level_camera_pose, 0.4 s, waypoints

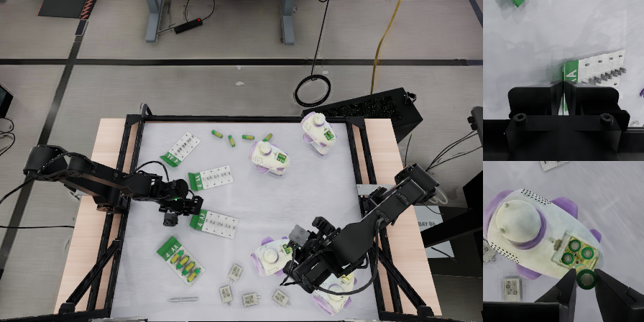R 164 842 118, -30 93 20, 59 1 80, 13. L -158 998 262, 56 82 -14, 79 -57 -20, 2. Camera 1031, 0 91 42, 100 -1 0
R541710280470593520559501580013 L460749316556582486579443480002

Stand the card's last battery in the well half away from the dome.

R541711280471593521559500581000 L460750316555582485580443481000
